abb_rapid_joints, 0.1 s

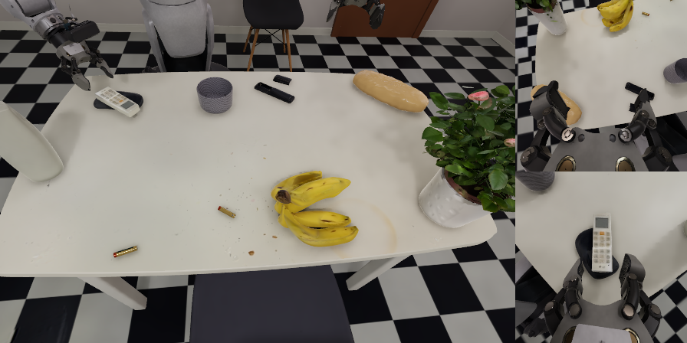R joints -127 -75 108 -124 -76 -45 33, 251 -238 72, 55 48 -69, 65 -76 0, 69. L joints 102 -68 -136 -112 34 -48 -65, 355 452 230, 75 -30 -59, -37 -93 1, 121. Camera 990 -12 541, -56 21 -80, 27 96 6
T_ROB_R: MoveAbsJ [-126.5,-74.7,107.9,-123.8,-75.6,-45.0,32.5], vmax, fine, tool0;
T_ROB_R: g_MoveTo 68.7;
T_ROB_L: MoveAbsJ [101.9,-68.2,-135.8,-111.8,33.6,-48.3,-65.4], vmax, fine, tool0;
T_ROB_L: g_MoveTo 120.6;

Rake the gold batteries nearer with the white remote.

T_ROB_R: MoveAbsJ [-127.0,-73.2,107.5,-123.5,-75.2,-44.2,32.1], vmax, fine, tool0;
T_ROB_R: g_MoveTo 68.3;
